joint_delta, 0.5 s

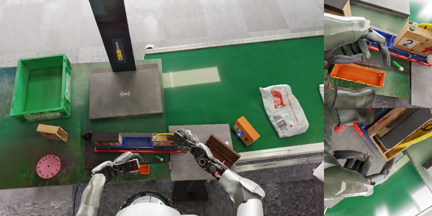R joints -42 -25 66 -74 -12 -19 13, 462 -116 90, 3 73 -69, 100 -4 0, 57, tips 23 105 123, 22 173 124, 2 108 56, -15 114 66, -36 110 60. L joints -9 3 -15 -101 -21 -46 12, 315 77 146, -32 -73 -60, -93 35 7, 37, tips 21 -110 125, 23 -157 127, 2 -109 60, -15 -115 69, -37 -114 64. Camera 73 -34 1300, 43 -1 -90, -3 -100 -1

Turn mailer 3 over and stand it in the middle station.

R507409440389480554539505t500501500i500500500 L500500500500500500500501t500499500i500501500m500500500
